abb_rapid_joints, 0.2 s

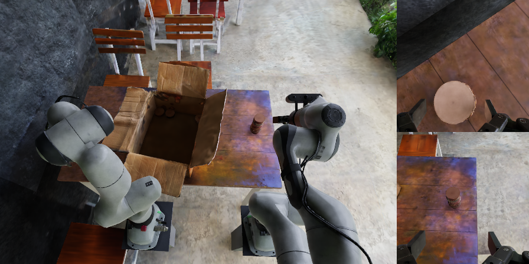R joints -5 -64 -5 -161 -1 126 -10, 356 -338 399, 50 -1 -87, 3 -100 3, 87. L joints 34 16 12 -138 3 170 -13, 390 706 81, 16 24 -96, 82 -57 -1, 83. Camera -188 20 1242, 49 2 -87, 5 -100 0
T_ROB_R: MoveAbsJ [-4.9,-63.8,-5.3,-161.0,-1.5,126.2,-9.8], vmax, fine, tool0;
T_ROB_R: g_MoveTo 87.3;
T_ROB_L: MoveAbsJ [33.9,16.4,11.6,-138.4,2.5,170.0,-13.2], vmax, fine, tool0;
T_ROB_L: g_MoveTo 83.5;

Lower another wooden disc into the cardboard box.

T_ROB_L: MoveAbsJ [36.3,17.5,9.5,-138.1,0.9,171.3,-10.5], vmax, fine, tool0;
T_ROB_L: g_MoveTo 84.0;
